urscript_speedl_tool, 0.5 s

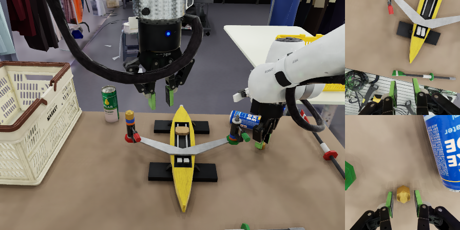R 308 560 675, 0 100 -1, 72 1 70, 42. L -21 277 465, 0 100 0, 93 0 38, 31. Camera 585, 1 56 83, 100 -2 0

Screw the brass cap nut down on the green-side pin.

speedl(in_tool([0.000, 0.000, 0.009, 0.00, 0.00, 0.00]), a=5) # right
rq_move(251) # right
speedl(in_tool([0.000, 0.000, 0.000, 0.00, 0.00, 0.00]), a=5) # left
rq_move(165) # left
